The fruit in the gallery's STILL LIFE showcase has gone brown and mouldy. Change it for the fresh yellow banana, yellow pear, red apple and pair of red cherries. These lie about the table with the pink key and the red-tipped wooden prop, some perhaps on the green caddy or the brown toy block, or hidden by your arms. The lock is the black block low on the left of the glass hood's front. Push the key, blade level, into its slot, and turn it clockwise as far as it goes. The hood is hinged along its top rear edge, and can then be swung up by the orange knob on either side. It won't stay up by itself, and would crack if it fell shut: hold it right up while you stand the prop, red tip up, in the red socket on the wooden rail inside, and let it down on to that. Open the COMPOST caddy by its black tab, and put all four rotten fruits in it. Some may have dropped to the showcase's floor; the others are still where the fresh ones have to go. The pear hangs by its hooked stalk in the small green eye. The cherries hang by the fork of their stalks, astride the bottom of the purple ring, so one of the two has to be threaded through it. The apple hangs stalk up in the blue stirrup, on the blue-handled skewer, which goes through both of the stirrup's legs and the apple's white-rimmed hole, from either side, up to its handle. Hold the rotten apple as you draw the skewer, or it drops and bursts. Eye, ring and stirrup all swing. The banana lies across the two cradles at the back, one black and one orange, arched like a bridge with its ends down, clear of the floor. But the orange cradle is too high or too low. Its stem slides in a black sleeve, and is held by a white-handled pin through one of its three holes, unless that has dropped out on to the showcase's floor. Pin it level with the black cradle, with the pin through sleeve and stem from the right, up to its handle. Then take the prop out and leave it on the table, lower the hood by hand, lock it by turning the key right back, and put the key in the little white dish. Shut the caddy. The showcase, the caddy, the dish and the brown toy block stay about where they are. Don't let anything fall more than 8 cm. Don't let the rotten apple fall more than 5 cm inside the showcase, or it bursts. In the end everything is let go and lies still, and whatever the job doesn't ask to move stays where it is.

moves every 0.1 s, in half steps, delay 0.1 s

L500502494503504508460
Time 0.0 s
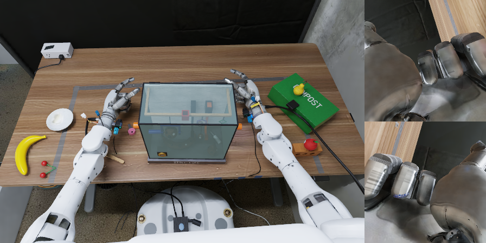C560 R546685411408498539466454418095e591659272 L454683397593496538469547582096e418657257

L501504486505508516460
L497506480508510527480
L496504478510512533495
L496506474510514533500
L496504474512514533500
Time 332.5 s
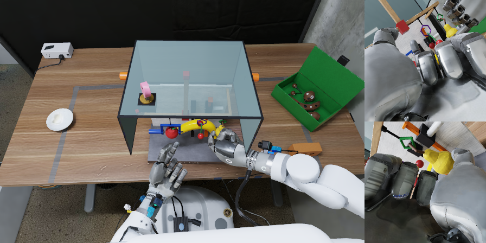C560 R533673341492519598600499508037e633616239 L493657321548431555549573548029e428643185

R502504500e499508492
R500504498
hold
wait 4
R502502500500498500521
R502502500500498500521
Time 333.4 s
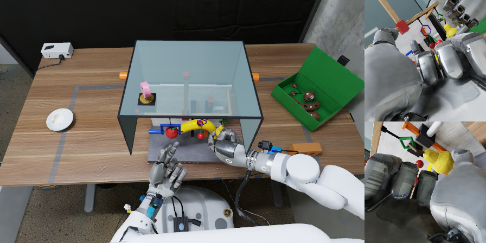C560 R533673341492519598600499508037e632617238 L493657321548431555549573548029e428643185

R502502500500500500518
R498494502
R498494502
R498494502
R500496502
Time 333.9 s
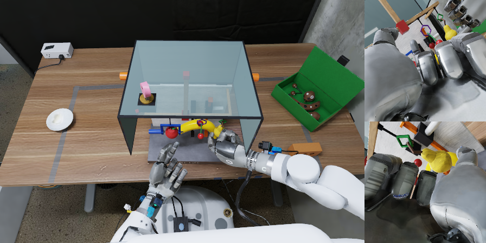C560 R533674341492519598600498509052e632617238 L493657321548431555549573548029e428643185

hold
hold
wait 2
R495502484 L504498504497502492500
R492502465 L509494509491502483500
R489504453 L511486513490504475500
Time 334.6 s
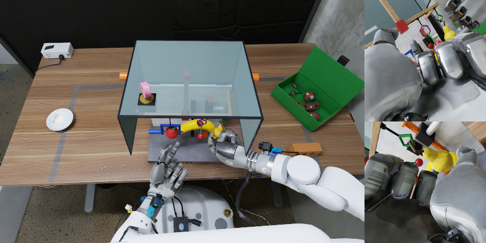C560 R533674339492519598600498509052e632617236 L494657322546431556552572546029e428643186

R489506451e493506455 L511478515490506467500
R499502454498502504500e492502445 L509478517490506467500
R507498454495504508500 L507478517490504469500
R535486464493510516500 L507478517488504469500
R554478470490512523500 L509478517488506469500
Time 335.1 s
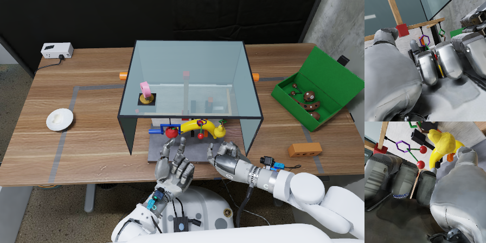C560 R533672329492519598600503507052e630617224 L497654324528427563573559535029e429646188

R549486483491512515500 L505482512495504480500
R551488484491514515500 L503484512495502482500
R554472478490514521500 L505484512492504475500
R549478483491512517500 L503484510493504481500
R547474485489514517500 L503482510491504479500
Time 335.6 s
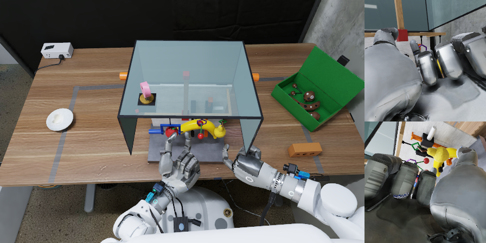C560 R544666324498525597598521496052e625612205 L499650327516428568586544527029e430648190

R549460483486518523500 L505480512488506471500
R533472488491512513500 L505482508495504482500
R529474492491512513500 L503482510495504482500
R531462490486518521500 L505480510488506471500
R533456492484522523500 L507476515486508469500
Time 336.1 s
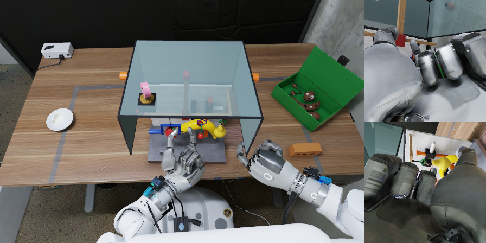C560 R553658321505535593591536481052e621606194 L500647329504433574594527519029e431650192

R527462492485520519500 L507476515488506471500
R516476495489512511500e495470486 L503482510495504482500
R512480497491510511500e499474492 L505484510495504484500
R510480499489512513500 L505490514491504481500
R510480501489512511500 L505488514493504481500
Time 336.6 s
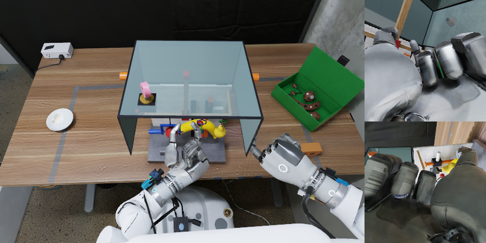C560 R559649320512548587580548463052e617599188 L502642331495441581599506511029e434652194

R506488498493508508500 L503490510495502488500
R504490500493506508500 L502496506
R502488502491508509500 L500496504
R502486502491508509500
R502486500491508509500
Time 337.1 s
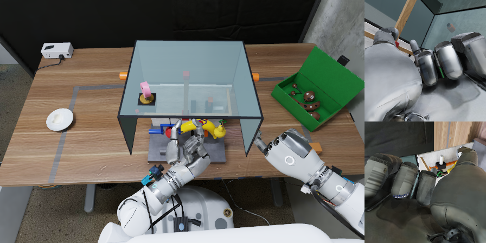C560 R560645321514555582572551453052e617597187 L503641332493443582600501510029e435654195

R502490500493506508500
R500496500
hold
hold
hold
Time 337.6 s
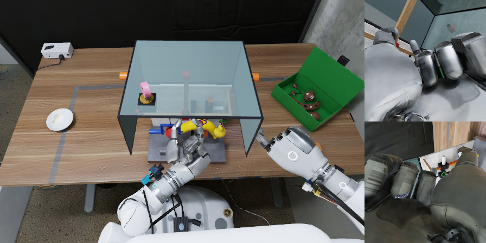C560 R561644321514558580569552450052e617596187 L503641333492443582599501510029e435654196

R500498502500502500500e500502500
R505490514502506504500e504512504
R510476533503510510500e507524513
R517466549507516517500e513538521
R524454564509520521500e516548529
R529450572506522525500e517558537
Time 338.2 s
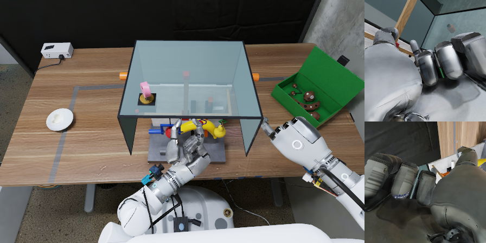C560 R565638330518558580556560444052e619602191 L503641333492443582599501510029e435654196

R535446579504524528500e521564548
R536444583504524532500e522566558
R536444585499524536500e523566568
R534448585495522540500e523564578
R528452580491520539500e522558586
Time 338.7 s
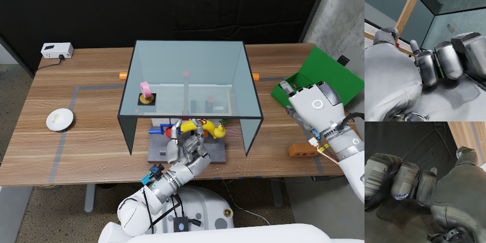C560 R575627349516566573521570432052e623616205 L503641333492443582599501510029e435654196

R521458576485518539500e522550592
R507462571481514541500e521540600
R496466562477508538500e519530602
R482468551473504536500e517518601
R473466540472500534500e515506601
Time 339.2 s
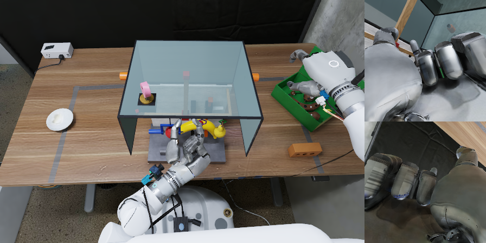C560 R577623363499583556491556418052e628625225 L503641333492443582599501510029e435654196

R462466525470496530500e513494597
R457464511466494528500e512484591
R452462495466490524500e510474585
R451458483469488520500e509468575
R454458471467488518500e507464567
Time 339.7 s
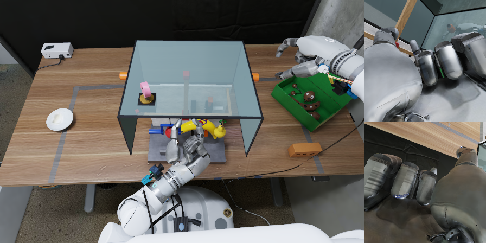C560 R567619365474593525485521403052e631622247 L503641333492443582599501510029e435654196

R457456463469488514500e506460559
R463454459473488510500e505460548
R469458456475488508500e503462538
R475462458479488507500e504466530
R480468465484492505500e502472522
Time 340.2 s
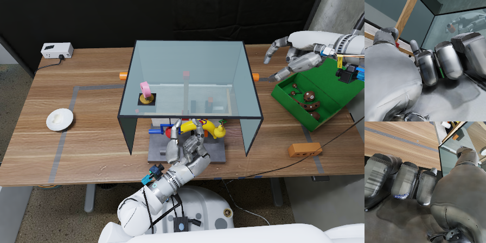C560 R556612353462592494496491400052e632613259 L503641333492443582599501510029e435654196

R488474473488494503500e501478514
R493484485494496502500e501488508
R498492496e500496502
hold
hold
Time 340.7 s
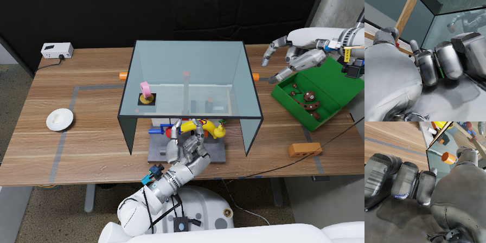C560 R554607348460590485500484401052e633609262 L503641333492443582599501510029e435654196

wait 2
R494500502494502506500
R488500505489504509500
R485500507487504513500
R486500505485504513500
R488502505485504513500
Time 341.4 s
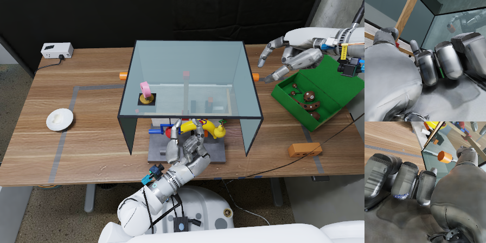C560 R551608348453586478500475403052e633608264 L503641333492443582599501510029e435654196

R488502503487504511500
R488502501487504511500
R488502501487504511500
R492502501491504509500e493518516
R496500502e495518512
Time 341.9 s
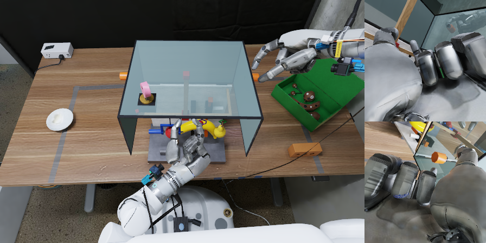C560 R548609348444577470499463407052e632607266 L503641333492443582599501510029e435654196

R496496500
hold
hold
hold
R492516501500498500483 L497490516502502500500
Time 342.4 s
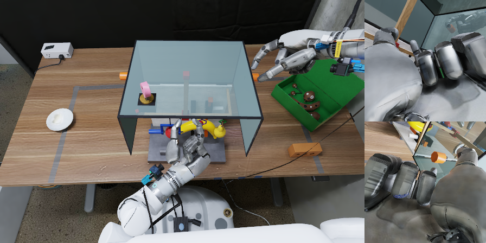C560 R547609348443576470499463407052e632610267 L503641333492443582599501510029e435654196

R486528501500498500483 L496480530
R488526497500500500494 L494480528
R488524497 L494480522
R490526499 L495484520
R490526499 L495484518
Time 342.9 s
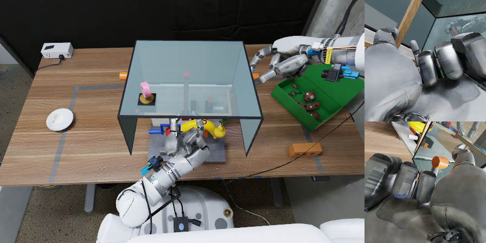C560 R545613348443576470500463407037e631612267 L502638338493443582600501509029e436657200

R492522499e494522502 L497486514
R496518500e494522502 L497488512
R496516498 L497490512
R498516498 L497490514
R498516498 L497490514
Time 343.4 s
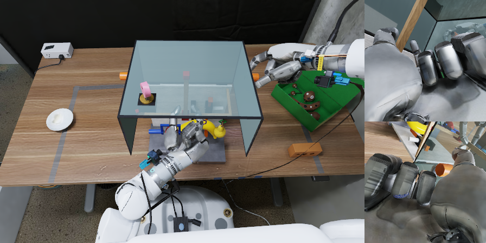C560 R544618348443576470500463407037e630616267 L502636341493443582600501509029e437658203

R498512500 L497490512
R498508500 L498494506
R500504500
hold
hold
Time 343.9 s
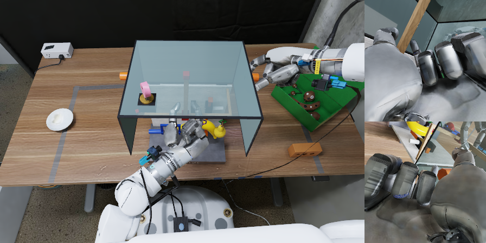C560 R543620348443576470500463407037e630618266 L502634342493443582600501509029e437659205

hold
R500500502500500502464 L498500500500502500470
R500500502500500502464 L500500500500502500470
L500500500500500502494
L500500500500500500494
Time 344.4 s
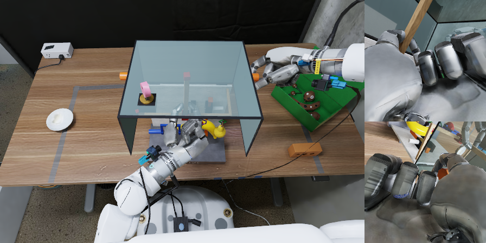C560 R543620348442576470500463407000e630618266 L502634342494443582600501508009e437659205

L500500500500500500494
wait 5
R498496504
R495492508
R497490512498500500500
R499490514
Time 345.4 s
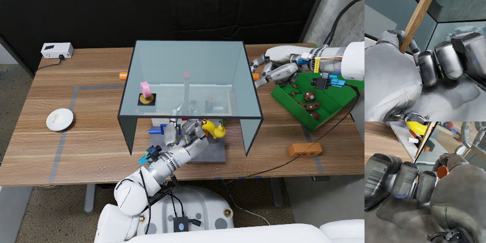C560 R542620348442575468501461408000e630617267 L502634342494443582600501508009e437659205

R503486520498500498500
R504482526
R506478530502504500500
R506478532500504500500e494490528
R506478532e494490530
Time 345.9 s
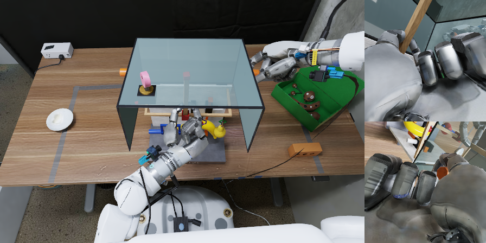C560 R542619351443573463502456410000e630612272 L502634342493443582600501509009e437659205

R506478532
R506480528504504500500
R506484526502502500500
R506484526
R506486525500504498500
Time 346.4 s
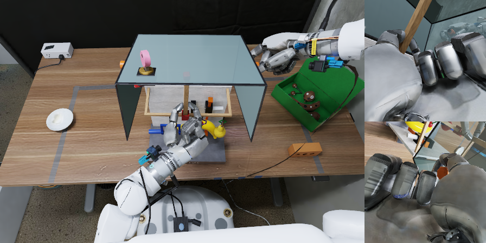C560 R542617356443573462502455411000e629611276 L502634342493443582600501509009e437659205

R507488519
R505488514e497502508
R505490510e498506504
R505492510
R505492510
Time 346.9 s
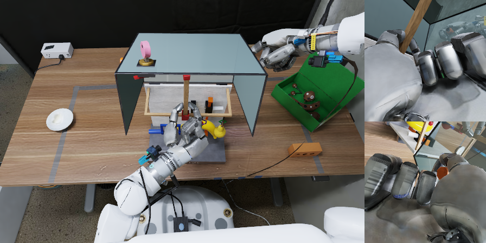C560 R542616357443573462501454411000e628610279 L502634342493443582600501509009e437659205

R505492510
R505492510
R505492508
R505492508
R505492508
R505492510
R505492510
R505494508
R505494508
R505494508 L500486500
R505494508 L500474500
R505494508 L498456500500498498494
R505494508 L498440500
R505494508 L498448472504498496494
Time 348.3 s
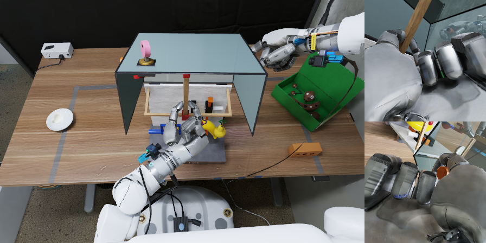C560 R542616357443573462501454411000e628610279 L502633343494446584600503509009e438659205

R505494508 L498450446510498497494
R505494508 L499462436516498503494
R505494508 L498474440521498512494
R505494508 L498482442527498518494
R505494508 L494494437528498524494
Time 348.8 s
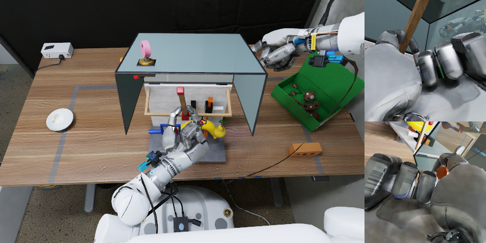C560 R542616357443573462501454411000e628610279 L501632338495440580598511514009e437657200

R505494508 L491502435526498528494
R505494508 L487510431526498530494
R505494508 L483520429524498530494
R505494508 L479530426522498532494
R505494508 L473540426522496532493
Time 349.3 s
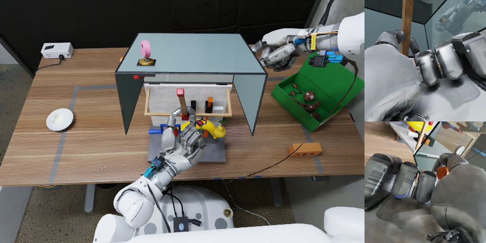C560 R542616357443573462501454411000e628610279 L501632337508423563592530525010e433657202

R505494508 L500500500500500500493
R505494508 L500500500500500500494
R505494508 L508486523504498502494
R505494508 L497490514
R505494508 L495492510
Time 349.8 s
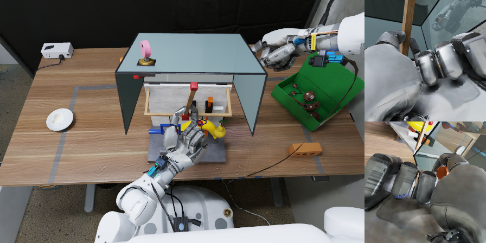C560 R542616357443573462501454411000e628610279 L503631338512420559590533527007e432658204

R505494508 L494494506
R505494508 L494494506
R505494508 L494494506
R505494508 L494494504
R505494508 L494496504
R505494508 L494496504
R505494508 L494496504
R505494508 L494496504498498498496
R505494508 L494496506494500498496
R505494508 L494496506492500497496
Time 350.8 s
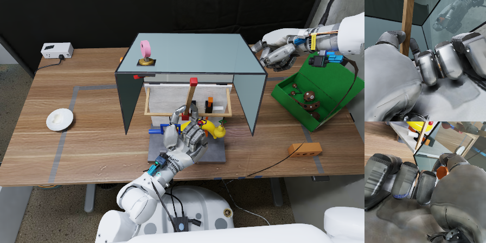C560 R542616357443573462501454411000e628610279 L503631339512421560591533526007e433658205

R505494508 L494496506494500498496
R505494508 L492496505494500496496
R505494508 L492498505494502498496
R505494508 L492498505492502497496
R505494508 L492498505492500497496
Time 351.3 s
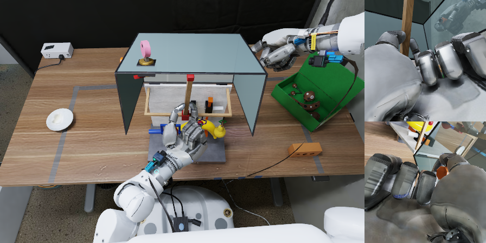C560 R542616357443573462501454411000e628610279 L502630340510425565592532522007e434658205

R505494508 L492500505494500498496
R505494508 L492500505494500498496
R505494508 L492500505492500499496
R505494508 L492500505492500497496
R505494508 L492500505494500498496
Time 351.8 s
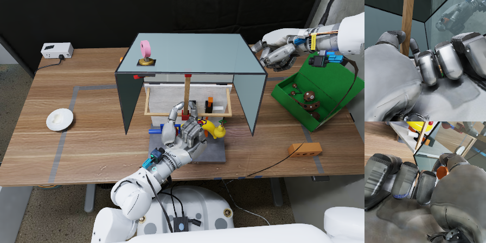C560 R542616357443573462501454411000e628610279 L502630341509428569593531519007e434659205

R505494508 L492500505494500498496
R505494508 L492506505
R505494508 L494512504496500500496
R505494508 L494518504
R505494508 L494522504
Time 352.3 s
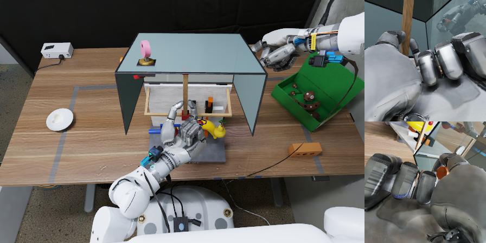C560 R542616357443573462501454411000e628610279 L501630341508430571594529517007e434659206

R505494508 L494522504
R505494508 L494520504
R505494508 L494520504
R505494508 L496520504
R505494508 L496520504
R505494508 L494520504
R505494508 L496520502
R505494508 L496520502
R505494508 L496520504
R505494508 L496520504
R505494508 L496520504
R505494508 L496520502
R505494508 L496520502
R505494508 L496518502
R505494508 L496514502
R505494508 L496512502
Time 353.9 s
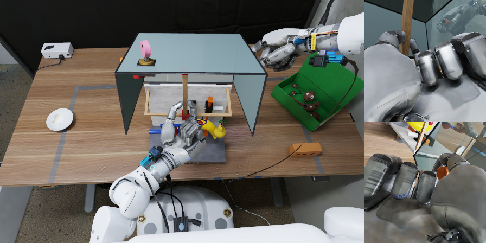C560 R542616357443573462501454411000e628610279 L501630341508430571594528517007e434659206

R505494508 L496510502
R505494508 L494510502
R505494508 L494510502
R505494508 L494512502
R505494508 L494510502
R505494508 L494510502
R505494508 L494510502
R505494508 L494512502
R505494508 L494512502
R505494508 L494510502
R505494508 L494510502
R505494508 L494510502
R505494508 L494510502
R505494508 L494512502
R505494508 L494512502500498502514
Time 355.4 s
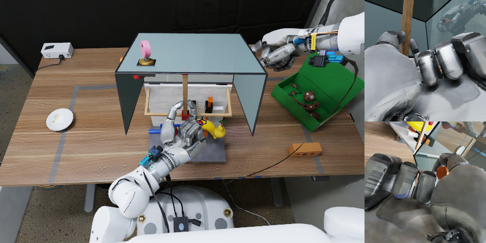C560 R542616357443573462501454411000e628610279 L501630341508431571594529517007e434659206

R505494508 L494510502500498502507
R505494508 L496510502
R505494508 L510512495
R505494508 L508510495
R505494508 L504506496
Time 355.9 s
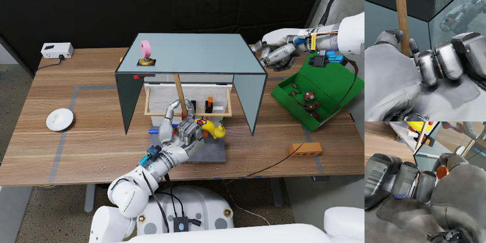C560 R542616357443573462501454411000e628610279 L500631342508430571594529518012e434659206

R505494508 L502504498
R505494508
R505494508
R505494508
R505494508
R505494508
R505494508
R505494508
R505494508
R505494508
R505494508
R505494508
R505494508
R505494508
R505494508 L500500500496502494519
R505494508 L500500502493504487519
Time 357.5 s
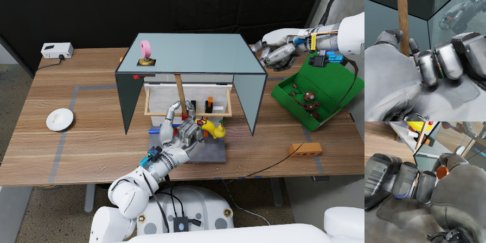C560 R542616357443573462501454411000e628610279 L500631342508431572594529517016e434659205

R505494508 L500498504493504485508
R505494508 L498496504495502486500
R505494508 L498494504495502486500
R505494508 L498494504493502485500
R505494508 L498496504493504485500
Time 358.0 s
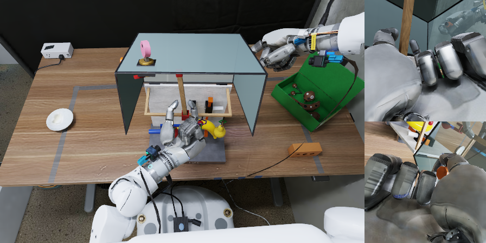C560 R542616357443573462501454411000e628610279 L500632342502436577598517512027e436659205

R505494508 L496496506495504484500
R505494508 L498496506495502484500
R505494508 L498494506493502483500
R505494508 L498492506493502483500
R505494508 L498494506495502486500
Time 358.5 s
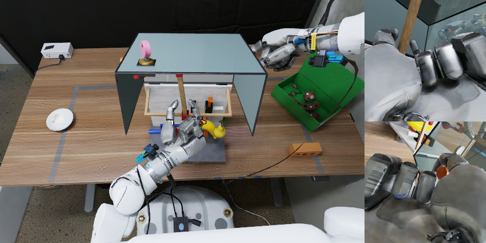C560 R542616357443573462501454411000e628610279 L500632342496442581600503508027e438659205

R505494508 L496496506495504486500
R505494508 L498496506493504485500
R505494508 L498494506493502485500
R505494508 L498492506495502484500
R505494508 L498494504499502490500
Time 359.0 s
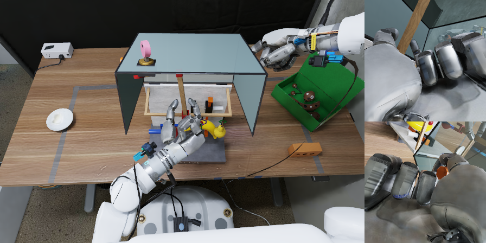C560 R542616357443573462501454411000e628610279 L500632343491448585599490505027e440660205

R505494508 L498496504
R505494508 L498494502e510502499
R505494508 L498494502e510502499
R505494508 L498496502
R505494508
